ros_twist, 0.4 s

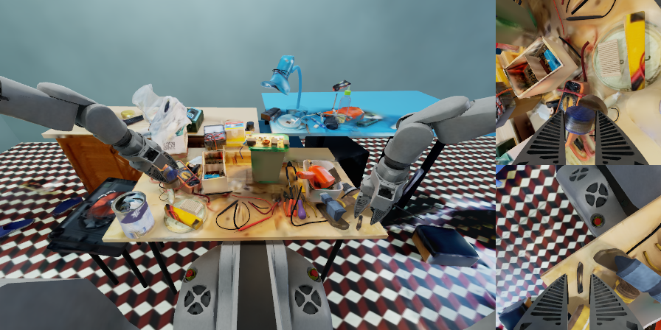R 210 -381 54, 8 -4 -100, 55 84 1, 40. L 363 314 125, 46 -20 -86, -73 46 -50, 55. Base. Camera -238 24 596, 81 -1 -58, -1 -100 1

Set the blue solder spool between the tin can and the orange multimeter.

right_twist: {linear: {x: 0.000, y: 0.000, z: 0.000}, angular: {x: 0.00, y: 0.00, z: 0.00}}
right_gripper: {position: 0.040}
left_twist: {linear: {x: 0.031, y: 0.140, z: -0.008}, angular: {x: 0.02, y: -0.01, z: -0.13}}
left_gripper: {position: 0.050}
cmd_vel: {linear: {x: 0.000, y: 0.000}, angular: {z: 0.000}}
